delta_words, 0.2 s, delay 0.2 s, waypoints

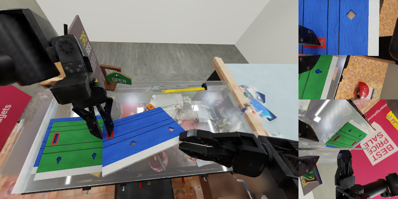R 118 307 48, -91 35 24, -16 -82 55, 29. L -119 364 82, 17 82 -55, -93 -5 -36, 18. Camera 656, 6 86 50, 100 -7 0

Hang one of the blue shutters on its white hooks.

R left 14 down 3 tipnear 1 close 1 L left 1 tipaway 0 close 13
